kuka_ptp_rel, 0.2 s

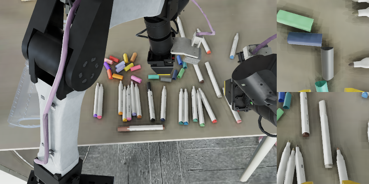R joints 60 77 45 -22 34 38, 242 -75 136, 73 14 -67, 19 -98 0, 19. L joints -29 117 90 -59 9 64, 340 91 66, -1 -16 -99, -100 6 0, 23. Camera -79 110 606, 52 8 -85, 8 -100 -4

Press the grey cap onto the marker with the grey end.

R: PTP_REL {A1 -1.46, A2 -4.56, A3 -4.45, A4 -0.07, A5 -0.21, A6 -0.37}
R: GRIP(18.5)
L: PTP_REL {A1 0.07, A2 0.29, A3 -1.45, A4 1.68, A5 0.17, A6 0.34}
L: GRIP(23.3)
